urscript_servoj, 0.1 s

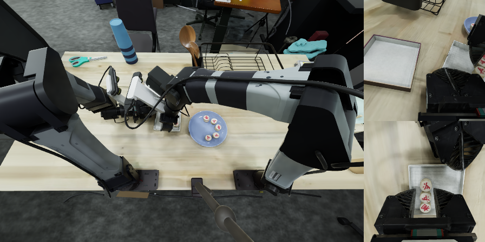R joints 54 116 86 -45 -10 -32, 232 132 39, 0 31 -95, 100 -5 -2, 37. L joints 22 114 48 -33 72 93, 308 178 31, 31 -90 -30, -92 -36 12, 0. Camera 21 65 525, 40 -1 -92, 0 -100 2
servoj([0.9434, 2.0164, 1.4972, -0.7911, -0.1812, -0.5523]) # right
rq_move(153) # right
servoj([0.3855, 1.9915, 0.8291, -0.5735, 1.2589, 1.6167]) # left
rq_move(255) # left

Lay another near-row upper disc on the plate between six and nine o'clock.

servoj([0.9440, 2.0143, 1.5067, -0.7852, -0.1724, -0.5535]) # right
rq_move(152) # right
servoj([0.3891, 1.9924, 0.8208, -0.5796, 1.2328, 1.6139]) # left
